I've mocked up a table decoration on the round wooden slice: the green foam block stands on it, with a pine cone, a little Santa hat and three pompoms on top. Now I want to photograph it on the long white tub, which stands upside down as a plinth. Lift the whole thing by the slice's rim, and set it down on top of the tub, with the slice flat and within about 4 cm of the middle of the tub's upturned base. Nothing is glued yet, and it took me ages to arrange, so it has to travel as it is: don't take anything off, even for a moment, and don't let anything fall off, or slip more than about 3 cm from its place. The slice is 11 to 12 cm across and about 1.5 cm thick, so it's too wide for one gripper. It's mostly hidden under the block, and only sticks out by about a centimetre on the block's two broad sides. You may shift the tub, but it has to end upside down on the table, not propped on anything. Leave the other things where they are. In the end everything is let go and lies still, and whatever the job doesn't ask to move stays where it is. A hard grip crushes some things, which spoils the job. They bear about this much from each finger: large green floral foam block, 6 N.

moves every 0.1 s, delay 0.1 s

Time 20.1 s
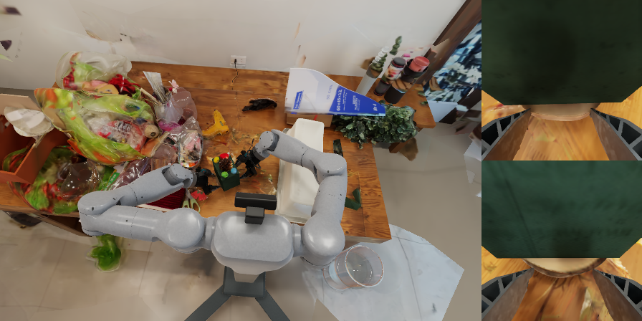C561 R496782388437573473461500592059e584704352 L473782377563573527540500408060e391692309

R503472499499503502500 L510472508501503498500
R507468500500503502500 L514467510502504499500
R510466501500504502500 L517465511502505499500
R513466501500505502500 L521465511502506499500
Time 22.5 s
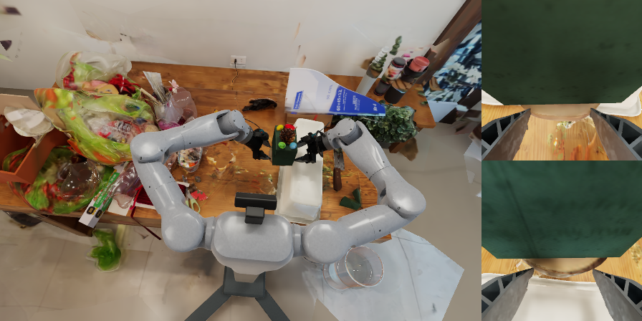C561 R560741392430571506509500600059e625687314 L535741393567574495493500400060e427678357

R530497500501504502500 L541497504501506499500
R530499500500503502500 L541499504501506499500
R530501500500503502500 L541500503500505499500
R528504500500503501500 L539503502500505499500
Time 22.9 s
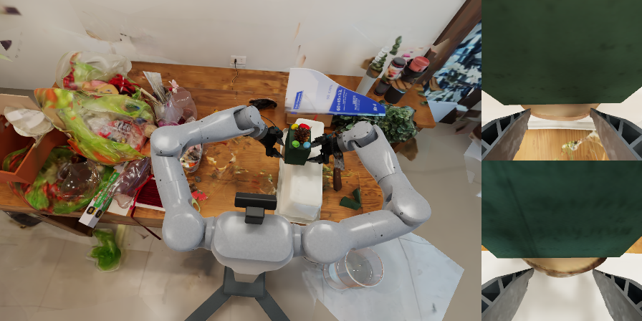C561 R575741392430570511516500599059e627687309 L550741395566575491486500401060e441678363

R527506499500503501500 L538504502500505499500
R523508499 L534506501500504499500
R520510499499501501500 L530508500500503499500
R513511499 L523510500
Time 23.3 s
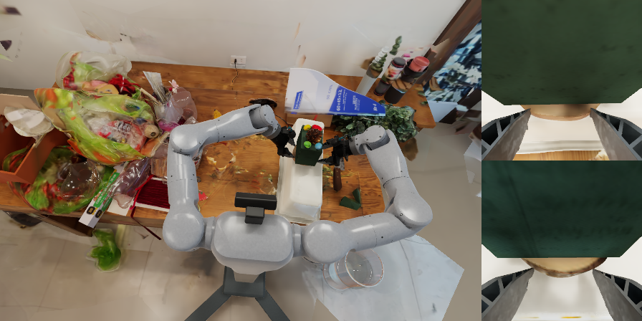C561 R587744392431570515520499598059e627688307 L562744396565575487481500402060e455681366

R507511499499500502500 L518511499
R501508499 L512509499
R498506499 L508506499500501499500
R495502500 L506503499
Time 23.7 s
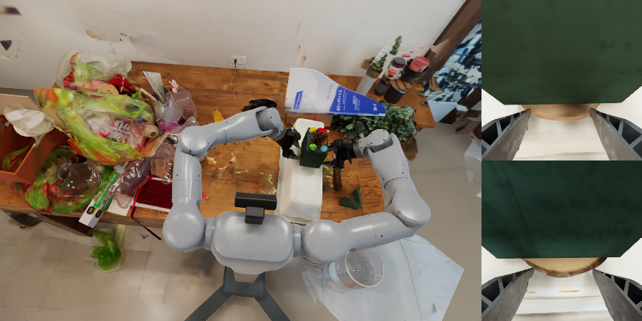C561 R592749392430570515522500598059e627689307 L567748396565575486480499402060e460683366

R494500500 L504501499
R494499499 L504499498
R494498499 L504499498
R494498499 L504499498
R494498499 L504498499
R494498499 L504498499
R494498499 L504498498
R494498499 L504499498
R494498499 L504499499
R494498499 L504498499
R494498499 L504498498
R494498499 L504498498
R494498499 L504498499
R494498499 L504498499
R494499499 L504500498
R494501499 L504502498
R494502499 L504503499
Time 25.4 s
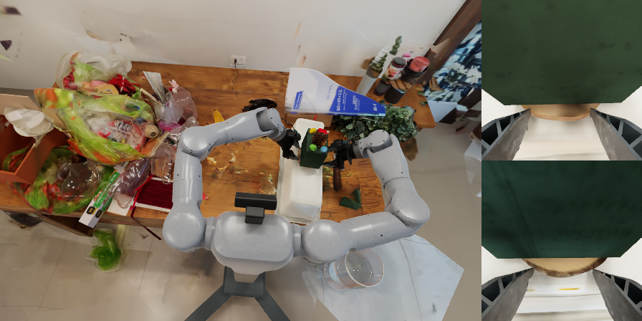C561 R592750392430570515522500598059e627689308 L567749396565575486480499402060e461684366

R494502500 L504504499
R494501500 L504503499
R494500499 L504502499
R494499499 L504501499
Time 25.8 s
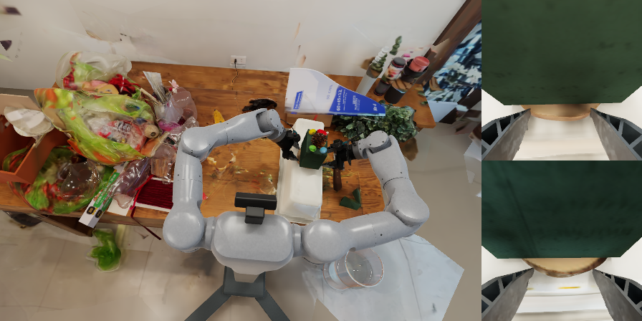C561 R592752392430570515522500598059e627690308 L567751396565575486480499402060e461685366

R494499499 L504500498
R494499499 L504500498
R494499499 L504500498
R494499499 L504500498
R494499499 L504500498
R494499499 L504500498
R494499499 L504500498
R494499499 L504500498
R494499499 L504500498
R494499499 L504500498
R494499499 L504500498
R494499499 L504500498
R496500499 L503500498
R498501500 L502500499
R500501500 L500501499
R501501499 L498501499
